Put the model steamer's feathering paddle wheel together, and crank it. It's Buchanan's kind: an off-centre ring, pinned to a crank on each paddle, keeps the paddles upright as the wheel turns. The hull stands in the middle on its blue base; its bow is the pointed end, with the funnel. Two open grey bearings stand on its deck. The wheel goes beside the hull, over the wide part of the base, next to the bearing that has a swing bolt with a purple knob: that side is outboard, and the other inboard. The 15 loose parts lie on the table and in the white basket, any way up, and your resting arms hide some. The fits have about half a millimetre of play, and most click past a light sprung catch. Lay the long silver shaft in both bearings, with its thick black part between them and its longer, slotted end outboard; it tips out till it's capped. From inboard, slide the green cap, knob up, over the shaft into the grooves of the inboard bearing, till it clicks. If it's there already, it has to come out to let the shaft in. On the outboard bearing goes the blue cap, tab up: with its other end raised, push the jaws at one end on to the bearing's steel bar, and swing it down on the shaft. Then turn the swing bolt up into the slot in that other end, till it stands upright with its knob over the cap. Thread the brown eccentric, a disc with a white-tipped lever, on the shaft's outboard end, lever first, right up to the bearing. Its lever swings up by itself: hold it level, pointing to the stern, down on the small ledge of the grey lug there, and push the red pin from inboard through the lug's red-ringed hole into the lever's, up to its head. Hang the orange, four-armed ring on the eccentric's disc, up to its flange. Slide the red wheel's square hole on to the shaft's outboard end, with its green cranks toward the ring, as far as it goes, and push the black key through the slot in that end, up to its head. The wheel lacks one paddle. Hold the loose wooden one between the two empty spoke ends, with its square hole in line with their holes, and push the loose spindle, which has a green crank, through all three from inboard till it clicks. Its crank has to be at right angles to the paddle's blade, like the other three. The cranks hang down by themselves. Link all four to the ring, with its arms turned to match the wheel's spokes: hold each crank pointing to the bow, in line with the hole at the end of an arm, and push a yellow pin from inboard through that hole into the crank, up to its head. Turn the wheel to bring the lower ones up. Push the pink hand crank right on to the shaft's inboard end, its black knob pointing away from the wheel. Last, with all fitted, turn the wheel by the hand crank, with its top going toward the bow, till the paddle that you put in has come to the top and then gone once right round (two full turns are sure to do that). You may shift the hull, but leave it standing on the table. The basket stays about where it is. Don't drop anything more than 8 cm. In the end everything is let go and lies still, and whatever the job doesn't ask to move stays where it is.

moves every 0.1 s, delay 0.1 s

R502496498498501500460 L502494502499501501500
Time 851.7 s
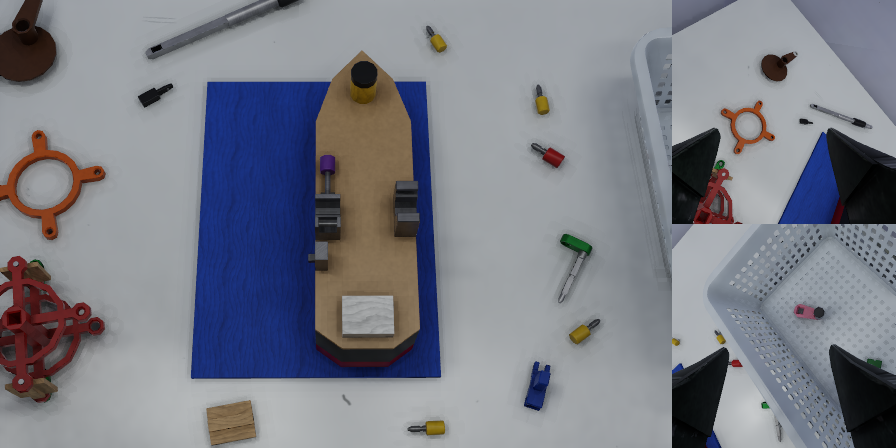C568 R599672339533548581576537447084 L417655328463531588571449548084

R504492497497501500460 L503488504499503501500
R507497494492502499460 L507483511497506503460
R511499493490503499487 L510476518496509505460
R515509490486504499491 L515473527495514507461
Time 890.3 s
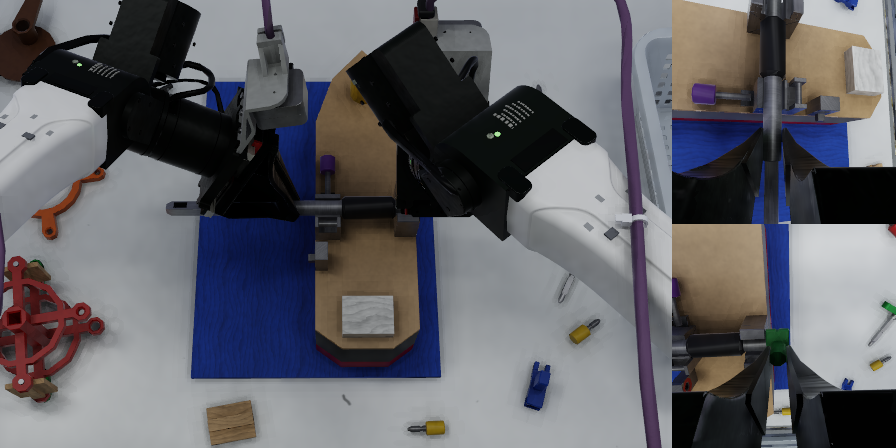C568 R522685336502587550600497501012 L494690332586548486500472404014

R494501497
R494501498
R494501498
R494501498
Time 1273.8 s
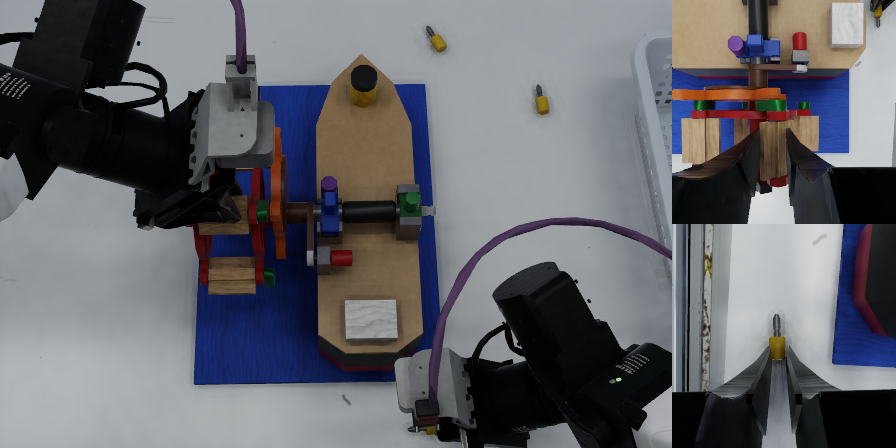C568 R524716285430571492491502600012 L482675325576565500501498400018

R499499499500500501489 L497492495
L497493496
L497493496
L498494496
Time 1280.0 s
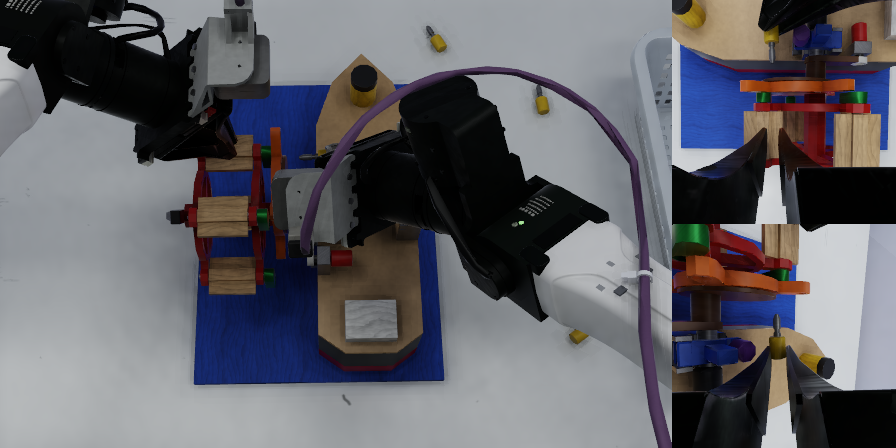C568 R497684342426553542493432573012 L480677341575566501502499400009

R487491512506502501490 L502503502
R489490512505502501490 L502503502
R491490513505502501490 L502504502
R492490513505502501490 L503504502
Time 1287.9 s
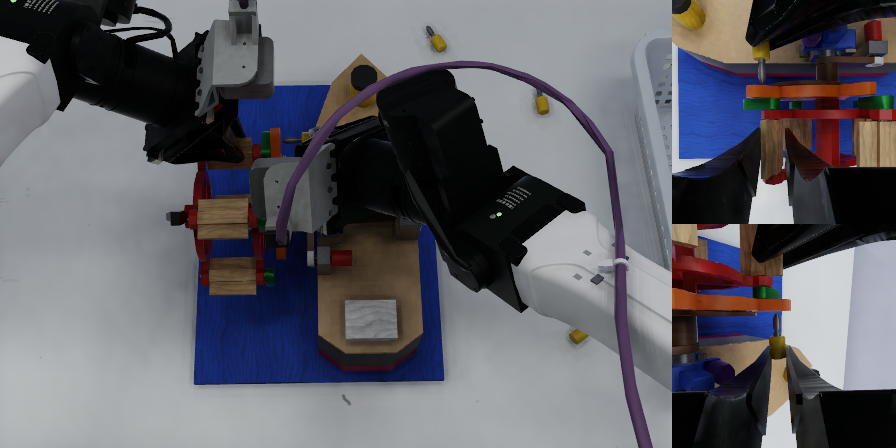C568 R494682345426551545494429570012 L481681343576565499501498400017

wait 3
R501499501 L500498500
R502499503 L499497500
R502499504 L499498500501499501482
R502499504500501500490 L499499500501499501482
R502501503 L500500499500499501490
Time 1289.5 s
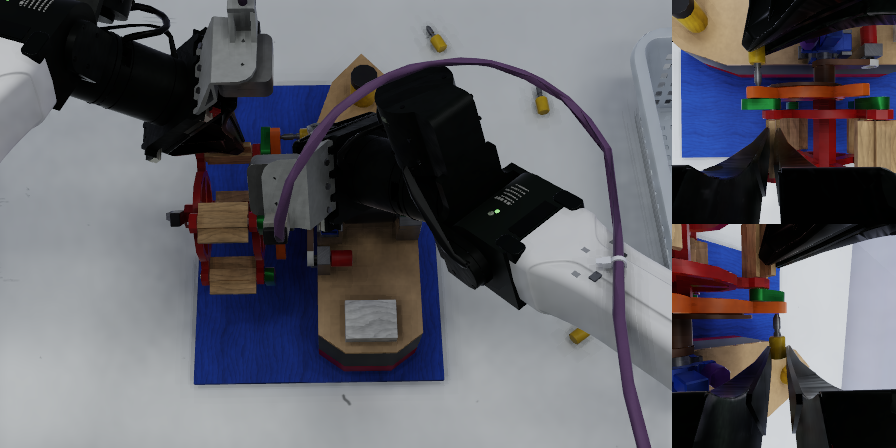C568 R493682346426550545494428570012 L481679343576564500501499400005

R502501502 L501494494
R502501502 L501496495
R503501502 L501498496
R503501502 L501499498
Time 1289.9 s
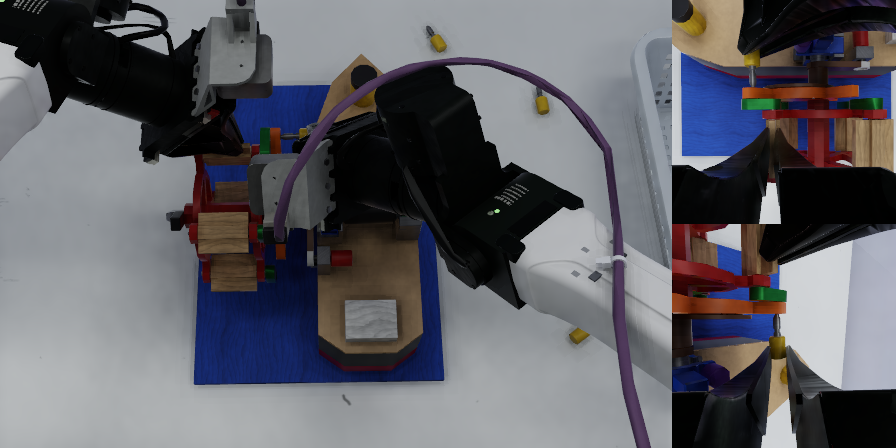C568 R493682346426550545494428570012 L481677341576565500501499400005

R502501501
R502501501
R502501501
R502501501
R502501501
R502501501
R502501501
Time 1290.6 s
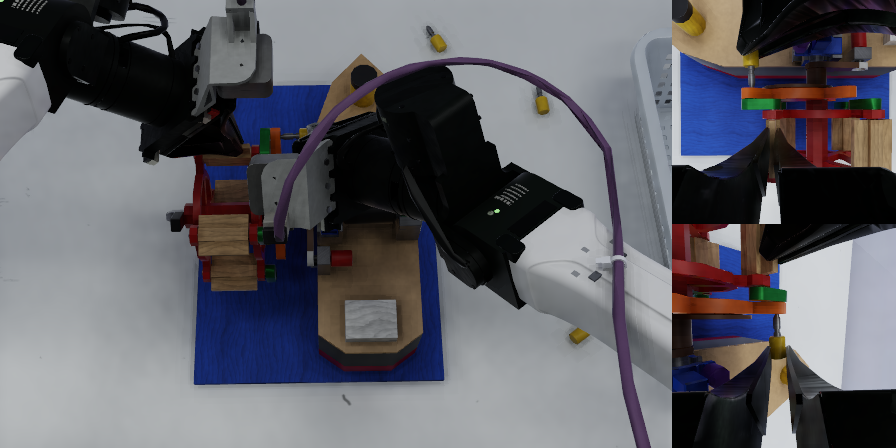C568 R493682346426550545494428570012 L481677341576565500501498400005

R502501501
hold
hold
hold
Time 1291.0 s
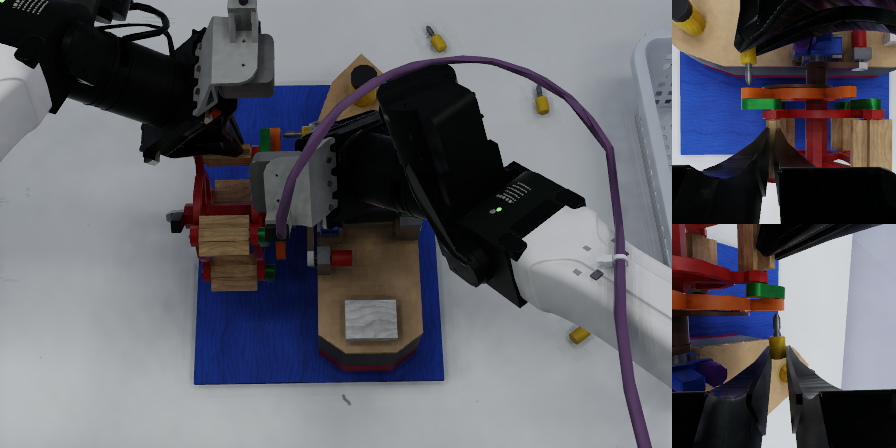C568 R494682346427550546495428570012 L481677341576565500502498400004

hold
R498501499499499501490
R495501498
R492501497
R490500496
R488498496
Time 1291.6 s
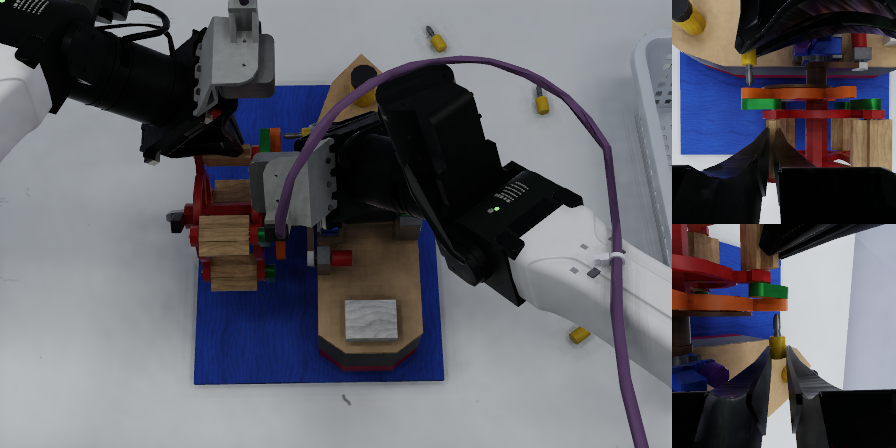C568 R494683346427551545494429570012 L481677341576565500502498400005

R489497497
R487496497500499502490
R487497497
R487498496
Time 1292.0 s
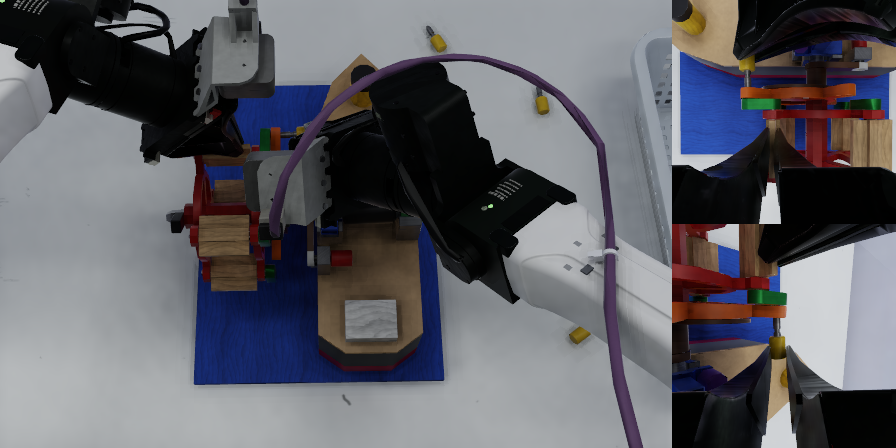C568 R492683347426551545494429570012 L481677341576565500502498400005

R487498496
R486498496
R488498496
R490499497
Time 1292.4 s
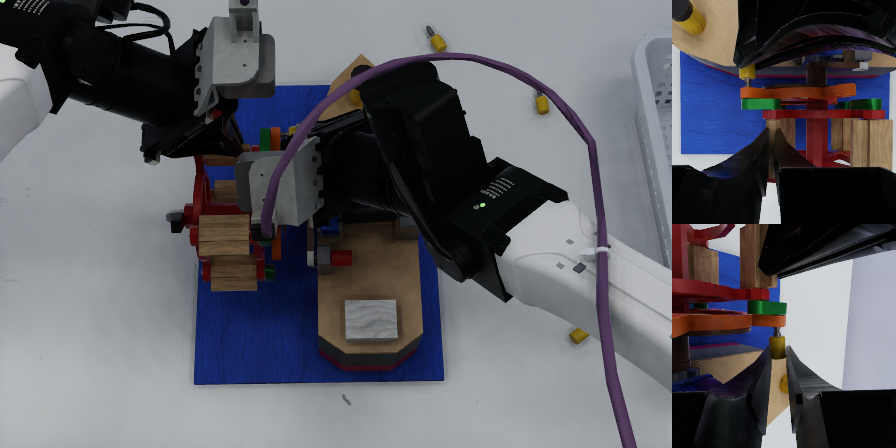C568 R491682346426551545493429570012 L481677341576565500502499400005

R490498497
R490498497
R490498497
R490498497
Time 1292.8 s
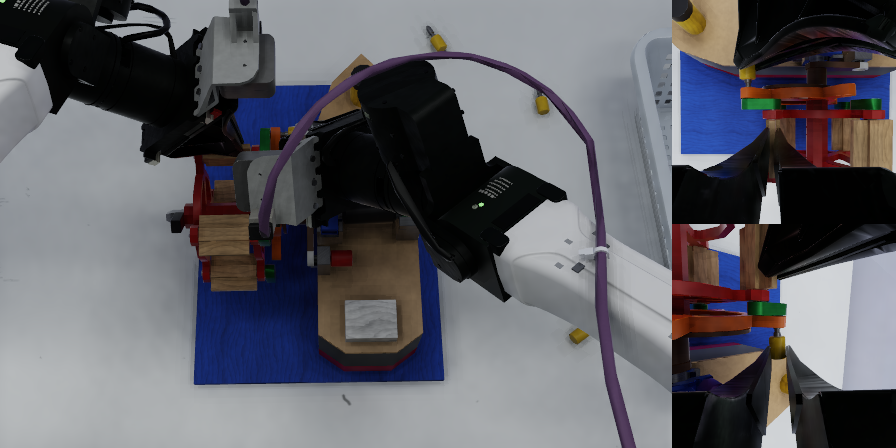C568 R490682346426551545493429570012 L481677341576565500502499400005

R491498497
R491498497
R491499497500499503490
R491499497501498503490
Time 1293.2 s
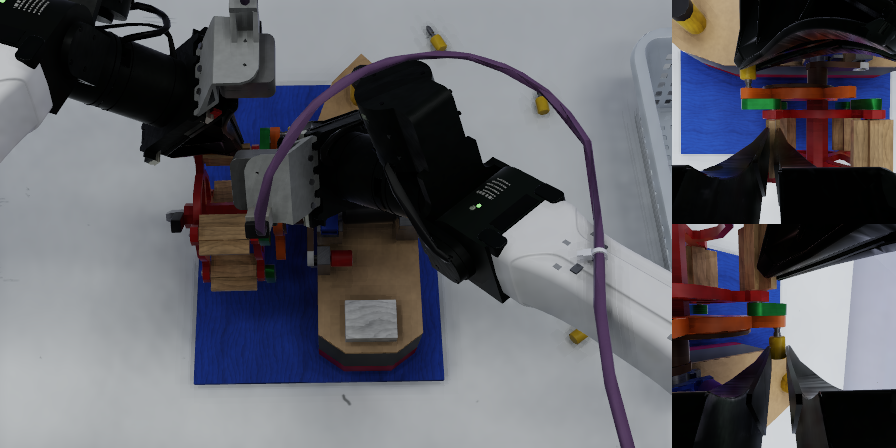C568 R490682346427551546495429571012 L481677341576565501502499400005

R491498497501498503490
R491498497501498503490
R491499497501498502490
R491498497501498502490
R491498497501497503490
R490497497501497503490
R487496495501496504490
R485495494501496504490
R485495493501496504490
R483494493501495504490
R482493492501495504490
R482493492501495504490
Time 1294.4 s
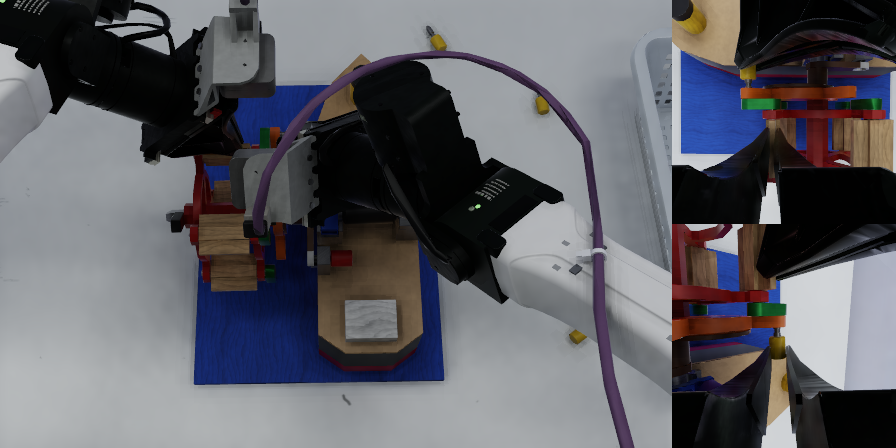C568 R490683346428551546495430571012 L481677341576566501502499400005

R482493492501495504490
R482493492501494505490
R482493492501494505490
R482493492502494505490
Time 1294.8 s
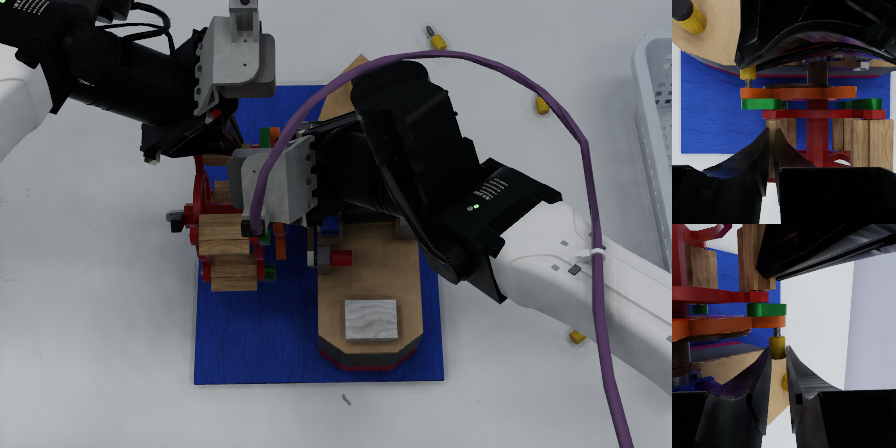C568 R490682346428552547495430571012 L481677341576566501502499400005

R482493492501494505490
R482493492501494505490
R482493492501494505490
R482493492501494505490
R482493492502494505490
R482493492502494505490
R482493492502494505490
R482493492501494505490
R482493492502494505490 L501500499500501499514
R482493492501494505490 L501500499500501499512
R482493492502494505490 L501500499500501499510
R489493494501495504490
R490493493500495504490 L500501502
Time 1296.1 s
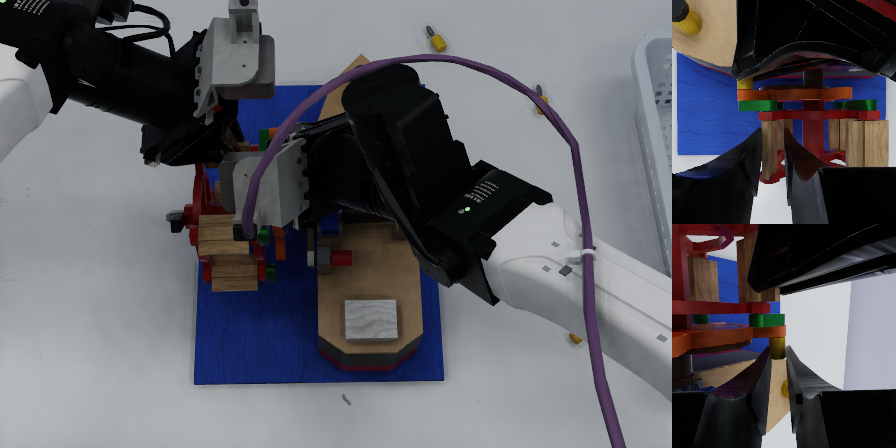C568 R488683346427551546495429570012 L482677340576565499501497400016

R490493493500495504490 L500501502
R490493493500495504490 L500501502
R490493493500495504490 L500501502
R490493493500495504490 L500501502
R490493493500495504490 L500501502
R490493494500495504490 L500501502
R491493494500495504490 L500501502
R491493494501495504490
R491493494501495504490
R491493494501495504490 L499501502
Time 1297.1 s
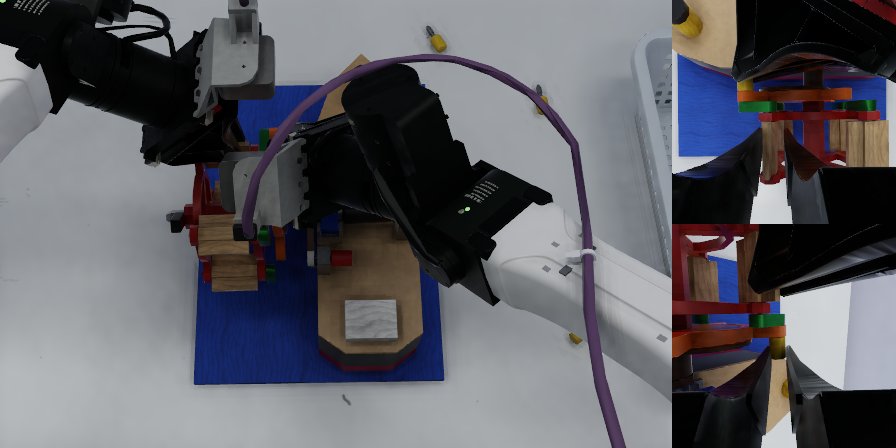C568 R488683346427551546495429570012 L482677340576565499501498400016

R491494494501495504490 L499501501
R491493494501495504490 L499502501
R491494494501495504490 L499502501
R491494494501495504490 L499502500
R491494494501495504490 L499502500
R491493494501495504490 L499502500
R492497493500497502490 L497503501
R493500492500498500490 L496504502
R493500492500498500514 L496505502500499501500
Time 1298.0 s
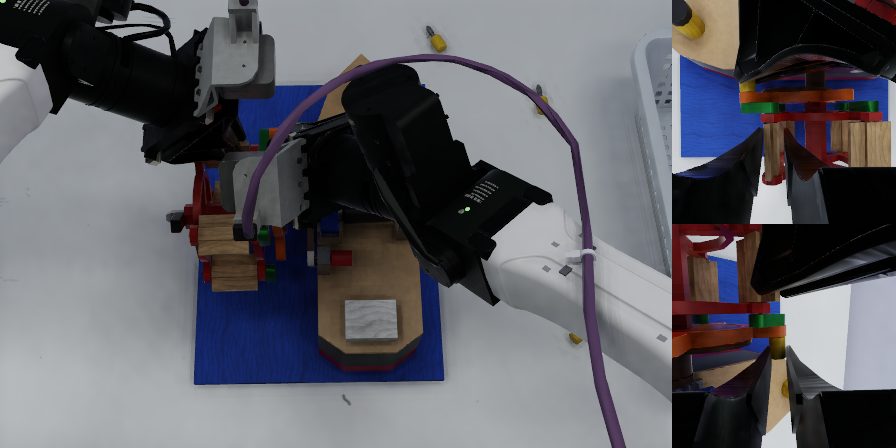C568 R488683346427551546495429570012 L482677341576564500501499400016

R493500492500498500514 L496505502
R500496492500498500512 L496505502499498501484
R516497496 L496503503499498501484
R522492494 L496503502499498501491
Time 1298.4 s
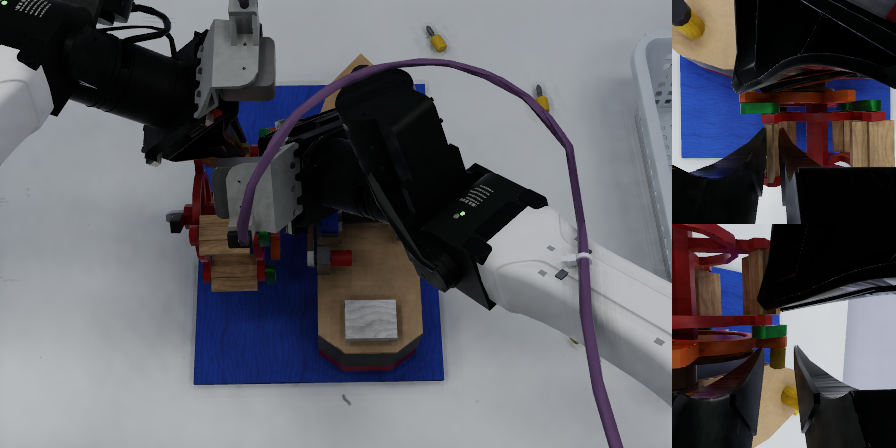C568 R486682345425549545494428570024 L482677341577564500500499400007

R528487493 L496503500
R533485492 L496503500
R541489497500505495500 L496503501
R545500502498509492500 L496503500
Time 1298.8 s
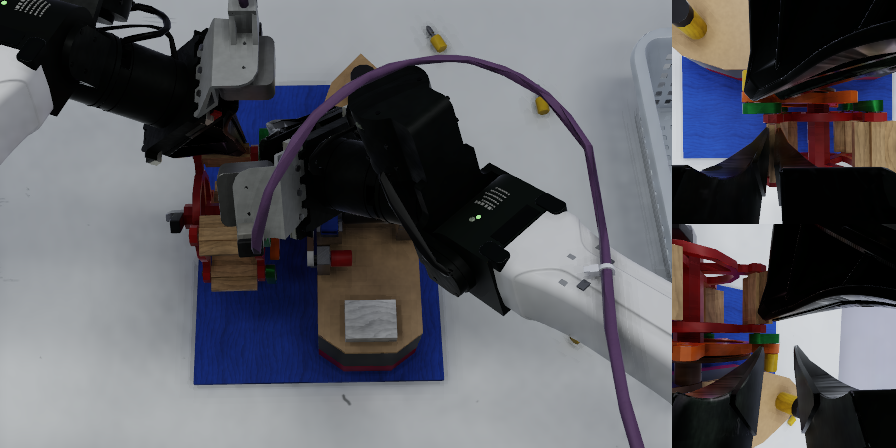C568 R485674341419544539494427568024 L482677341577564500500500400005

R548510507496511491500 L496503500
R551517512494514491500 L496504501
R553520516493516491500 L496503500
R557522521490519492505 L496504500
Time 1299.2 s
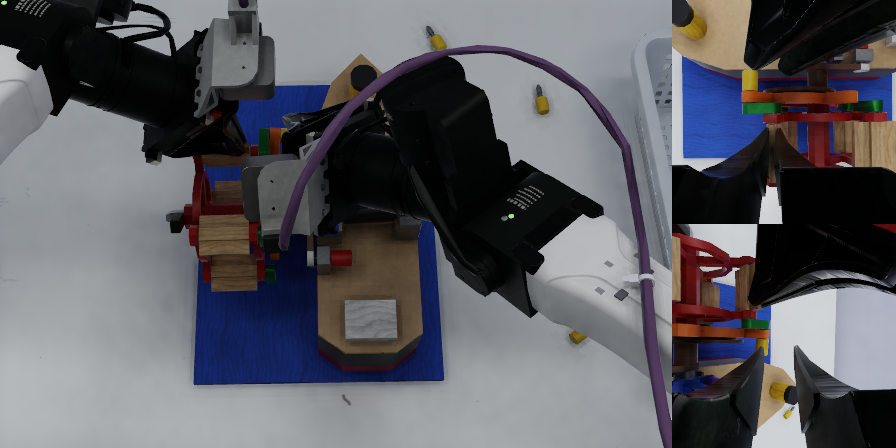C568 R489671341419543539495428569024 L482677341577564500500500400005

R559523525488522494505 L496503501
R561527531485525496500 L497499496
R562530534484527497500 L498495492
R553529527485524496500 L498495492
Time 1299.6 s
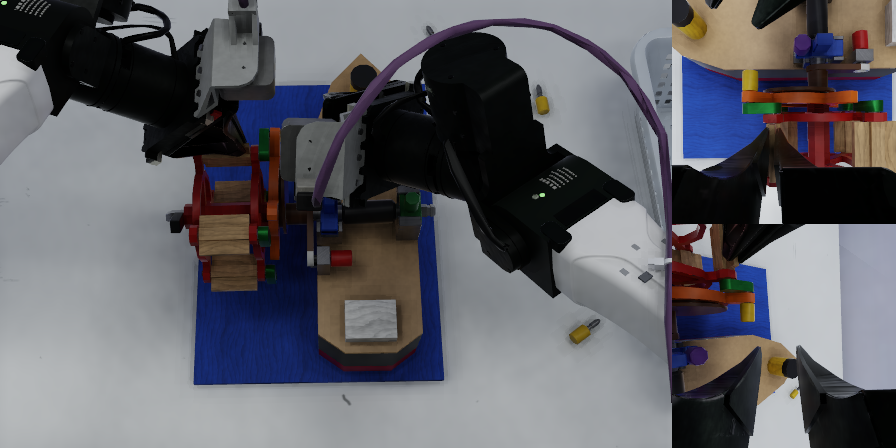C568 R500672348423544546507434574029 L482677341577564500500500400005

R550534530485524496500 L499492487
R548539533484524497500 L499490483
R547538535485524497500 L498490483
R549534541486525498500 L498491481498498502496
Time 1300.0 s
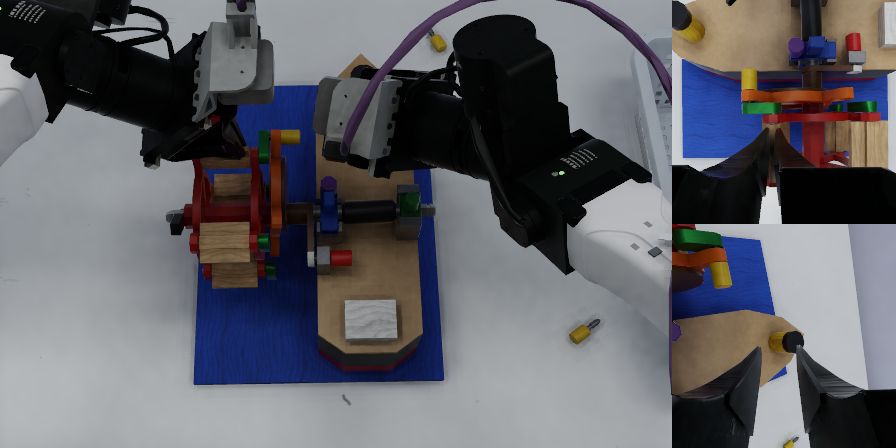C568 R506678353427548549516442580029 L482676339577564501500501400005

R547528544488525499500 L497492479497498502496
R544523543490524499500 L498492475496498502496
R545528544489525499500 L498491472495498502496
R545532543488525499500 L498492468494498501496
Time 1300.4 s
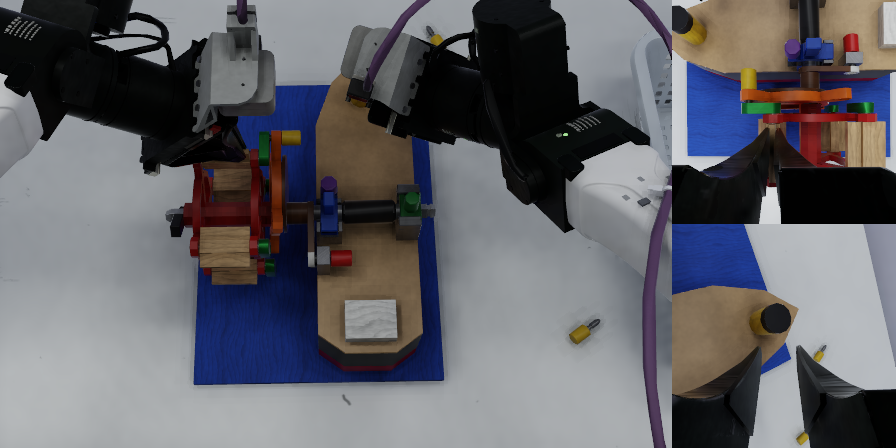C568 R512685363432551554530452583029 L482675338577564504501505400005

R542529539489524498500 L498493466492499501496
R542531540488525498500 L498495461491499500496
R543532541488526499500 L498496454488499500496
R541527535490524497500 L498496454487499500496
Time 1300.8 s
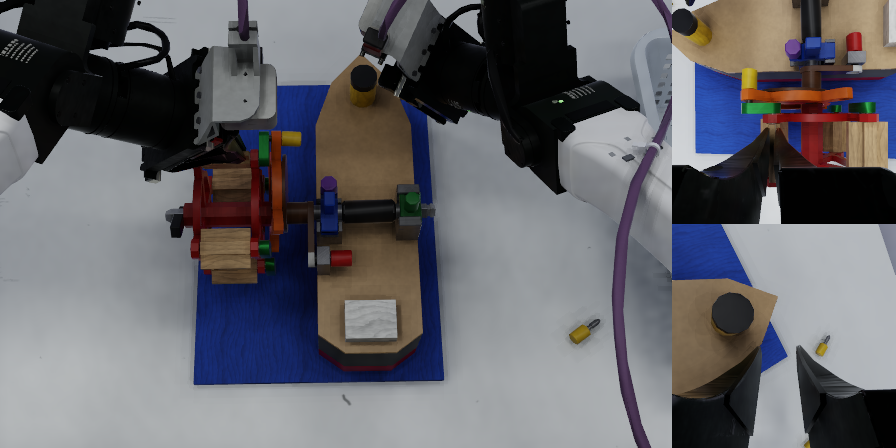C568 R516692373436553556541462583029 L482675338576564509501512401005

R543530534488526497500 L499499450485499500496
R543531533486527497500 L501502448484500500496
R542528534485528498500 L502504448484501499496
R544531531482529498500 L503507447482501499496
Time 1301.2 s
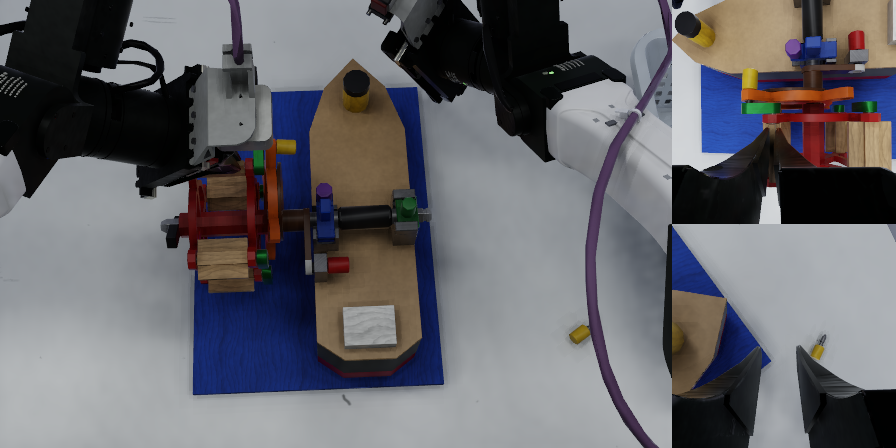C568 R517696382440554559553471580029 L481674335575564513504516401005

R545530522480529497500 L503507449481502499496
R544528516480529497500 L504508451480502499496
R542523510481528496500 L505508452479503499529
R542521507482527495500 L505508454479503499529
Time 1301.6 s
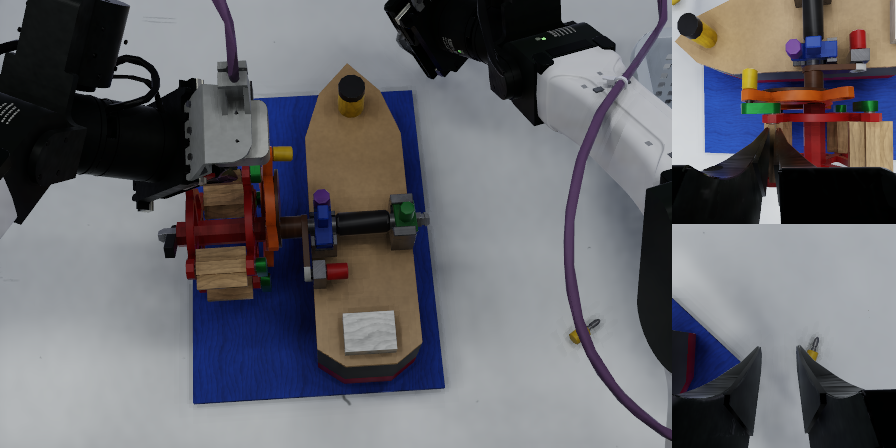C568 R519700389445557561565484574029 L481675333575564516505518402006

R543520506483526495500 L504501456479503499525
R543519505484525494500 L503492468483502498500
R543520503484524494500 L503488478483502498500
R543520502485523493500 L502485486483502498500
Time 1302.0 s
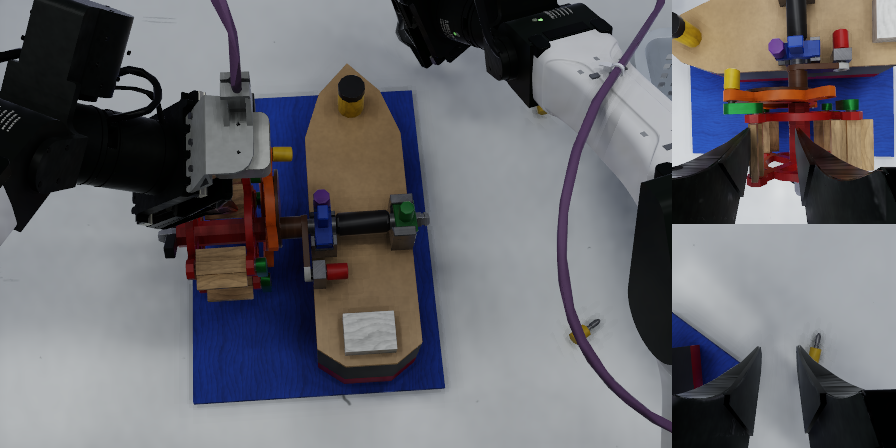C568 R519699391450561561575496566029 L481674329575565512504514401034

R543520502486521493500 L502488498484502498500
R542521502488520492500 L501494508486502498500
R540524503489518491500 L498501523491500500500
R538526503491517491500 L494505529494499501500
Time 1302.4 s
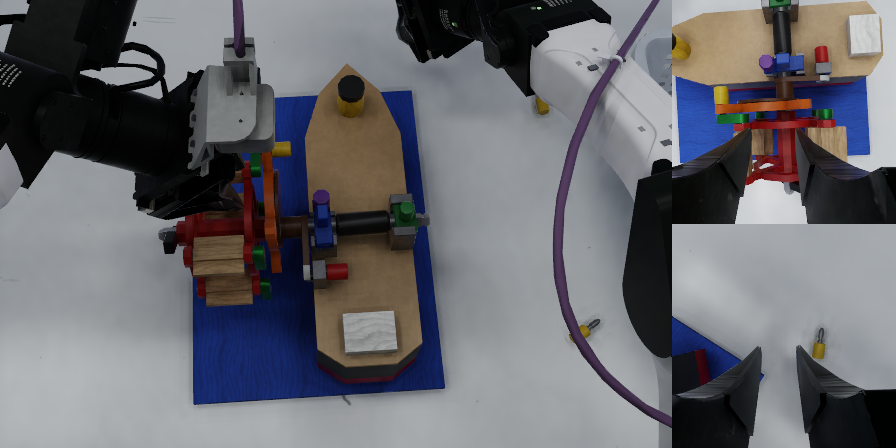C568 R520700391452563561579501561029 L483670329577564502501502400033

R537526503492515490500 L494504525497499501500
R536526503493514490500 L495503521
R536523504494513490500 L496502518
R536522505495512490500 L497502518
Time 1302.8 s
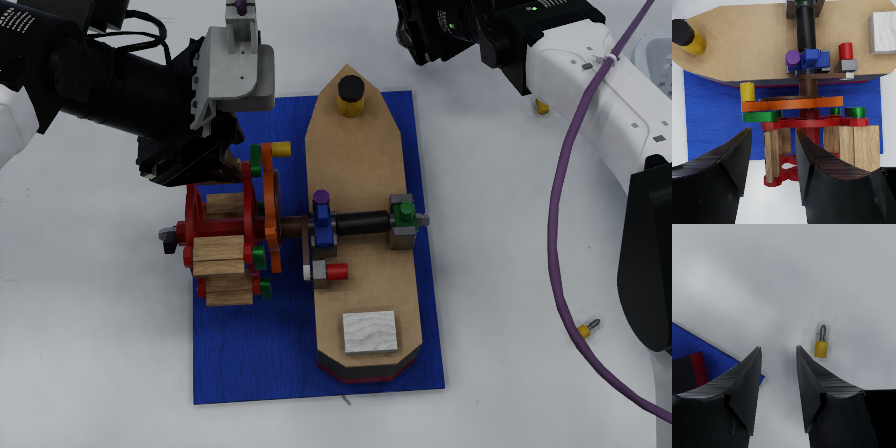C568 R520703392454565560581504558029 L482672336576564501501500400033

R536519506495512490500 L496503516
R535517506496512490500 L496505514
R535515506497512490500 L496506512
R535515505496512490500 L496506512
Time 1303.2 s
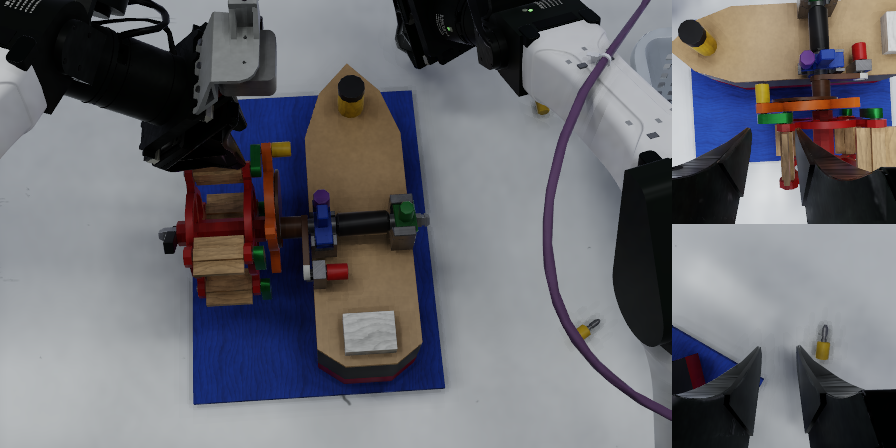C568 R520705392454566559581505558029 L482673340577564500501500400033

R536515505497512490500 L496505511
R536515505497511490500 L496505510
R536515505497511490500 L496505509
R536514505497511490500 L497503508
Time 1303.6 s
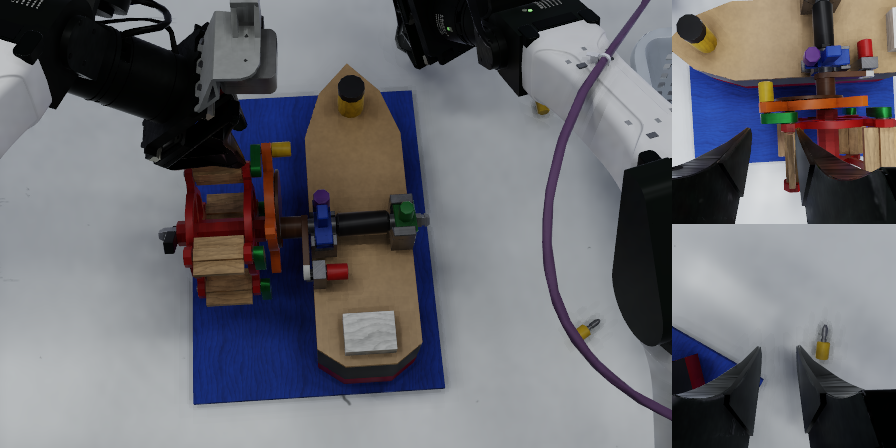C568 R520705392454566559582505558029 L482675341576565500501499400033

R535514505497511490500 L497503508
R535515505497511490500 L497503508
R535515505497511490500 L497503508
R536515505497511490500 L497503508
R536515505497511490500 L497503508
R536515505497511490500 L497503508
R535515505497511490500 L497502507
R535515505497511490500 L497501506
R533514504497511490500 L498499505
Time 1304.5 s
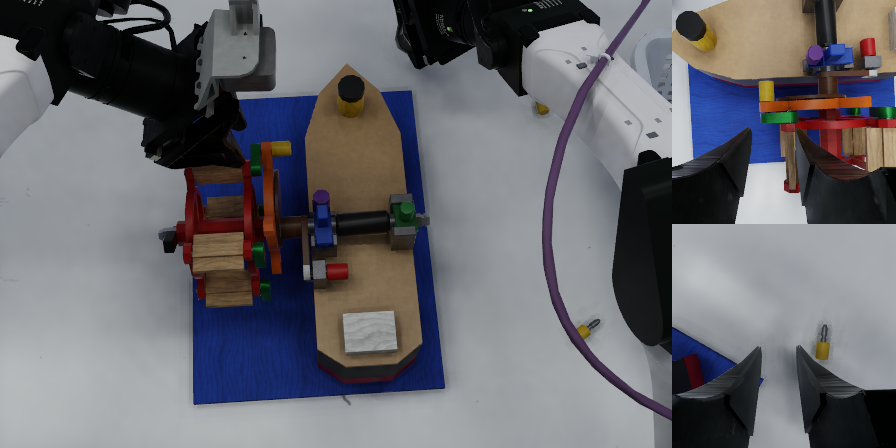C568 R520706392455566560582504557029 L482676341577564499501497400033

R532513503497510491500 L498498505
R531512503497510491500 L498498505
R531512503497509491500 L498498504
R531512503497509491500 L498498504
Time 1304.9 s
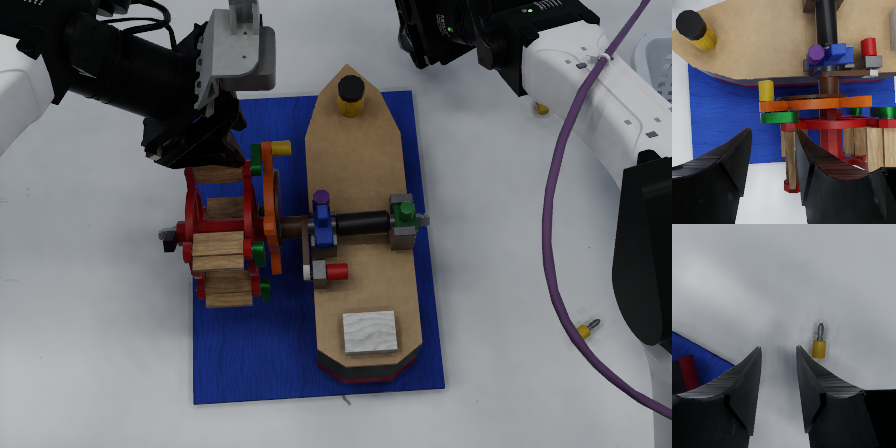C568 R521706392456567560582504557029 L482676341577564499501497400033

R530512503497509492500 L498498504
R530512503497509491500 L498498504
R531512503497509491500 L498498504
R530512503497509491500 L498498504
R530512503497509491500 L498498504
R530512503497509491500 L498498504
R531512503497509491500 L498498504
R500500500500500500500 L500500500500500500500
R500500500
hold
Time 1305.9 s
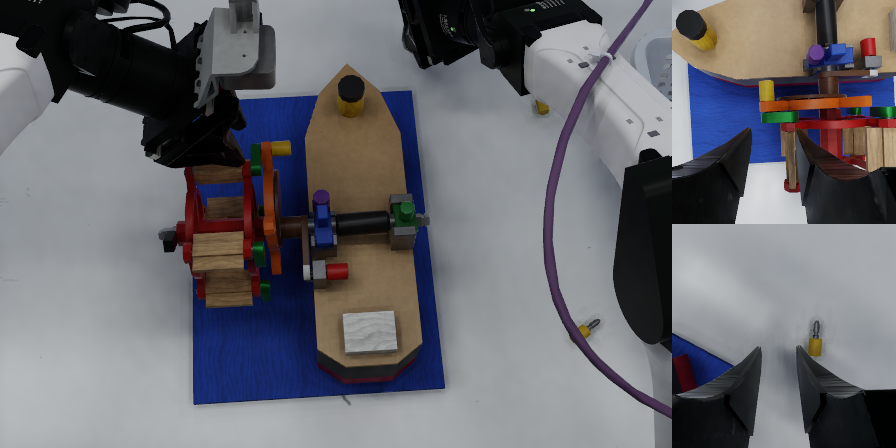C568 R521706392456567560583504556029 L482676341577564499501497400033

R505501502
R507501503500503497500
R508502503500504497500
R509502503500504496500
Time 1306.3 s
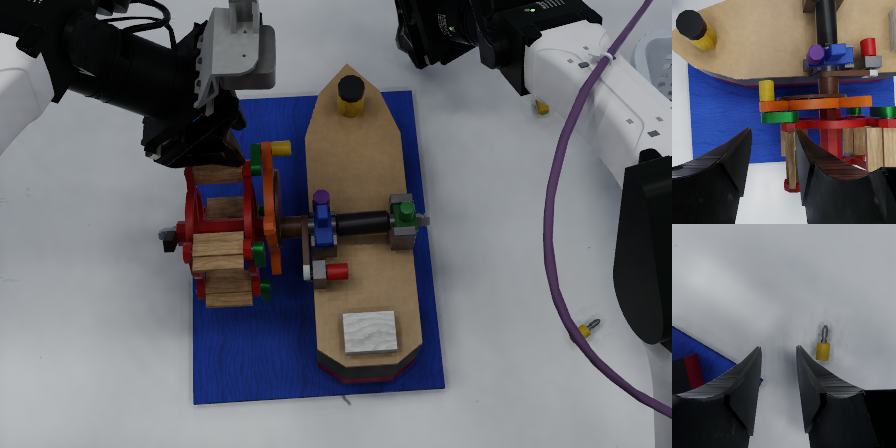C568 R520706392453566559581506558029 L482676342577564499501497400033

R509503503500504496500
R509503503500504496500
R510503502500504497500 L497498498500499500500
R511504502499504497500 L494496496500497501500
R518506503499506495500 L492497493501496501500
R524508504498508494500 L490498490501494501500
R529510505498509492500 L490501487502494501500
R533512505497511491500 L491503484500495501500
R536513506497511490500 L495509483499497502500
R537513506497512490500 L497514484497497502500
